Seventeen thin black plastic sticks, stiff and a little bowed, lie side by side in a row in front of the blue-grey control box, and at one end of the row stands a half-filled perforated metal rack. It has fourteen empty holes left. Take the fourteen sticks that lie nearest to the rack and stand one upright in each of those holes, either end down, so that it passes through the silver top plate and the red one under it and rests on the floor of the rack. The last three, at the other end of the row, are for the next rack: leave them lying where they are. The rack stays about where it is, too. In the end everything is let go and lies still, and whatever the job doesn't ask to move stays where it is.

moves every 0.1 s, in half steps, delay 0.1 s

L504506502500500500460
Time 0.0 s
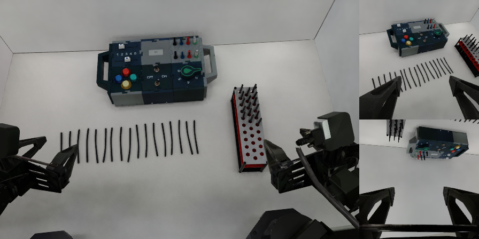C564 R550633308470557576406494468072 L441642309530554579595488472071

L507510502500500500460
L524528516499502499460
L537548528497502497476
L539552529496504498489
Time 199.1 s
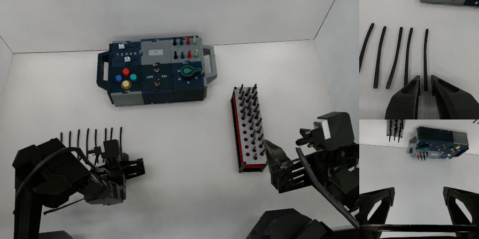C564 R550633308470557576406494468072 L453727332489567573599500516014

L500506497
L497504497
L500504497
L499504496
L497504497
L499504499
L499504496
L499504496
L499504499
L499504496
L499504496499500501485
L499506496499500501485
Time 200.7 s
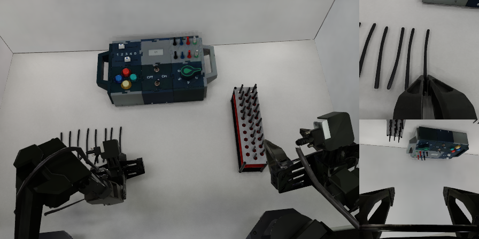C564 R550633308470557576406494468072 L452727332487567573598500517003

L503498497
L502492496
L502480496
L503470497
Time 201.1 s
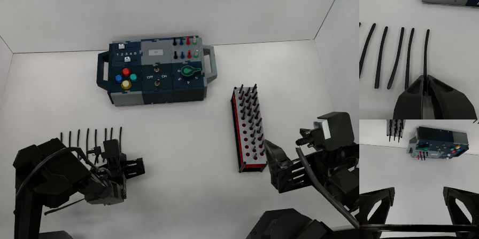C564 R550633308470557576406494468072 L452727332487568572599501517003

L501474499
L500480497
L499488496
L500488497
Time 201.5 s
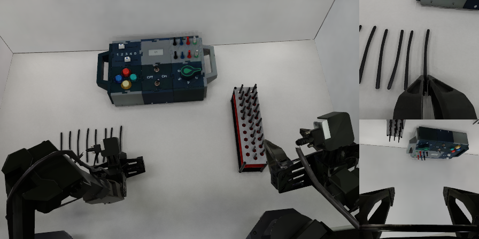C564 R550633308470557576406494468072 L453725332487568572599500517003

L499490499
L499490499
L500494497
L501494499
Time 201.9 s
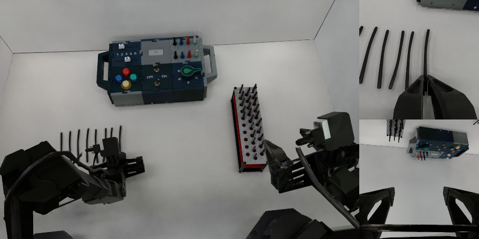C564 R550633308470557576406494468072 L452724332487568573599500517003

hold
hold
hold
hold
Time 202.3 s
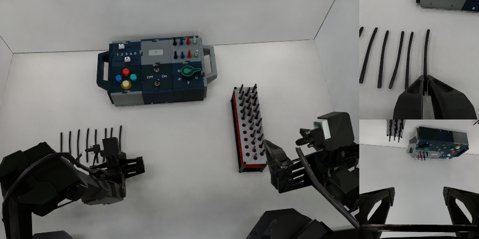C564 R550633308470557576406494468072 L453723332487567573599500517003

L501486501500500497498
L506472503499498493498
L517458509495494477498
L525454512492490463498
L529458513490488457498
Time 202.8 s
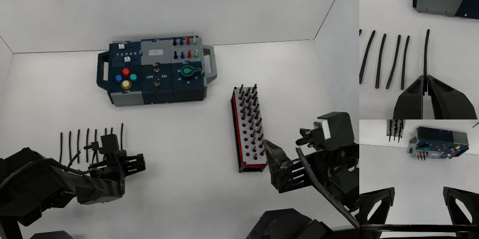C564 R550633308470557576406494468072 L456717332494570571598490518003

L534464515488488456498
L539472518486488456498
L545476521484488454498
L549478525483488456498
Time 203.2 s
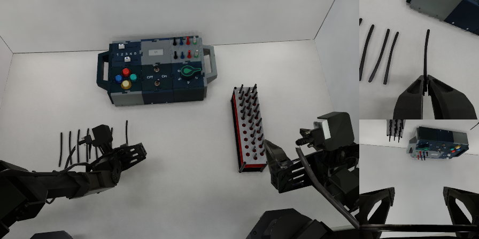C564 R550633308470557576406494468072 L462712333508576565590467528003

L552480525480490458498
L556480527478488460498
L559478527477488461498
L563474528477488461498
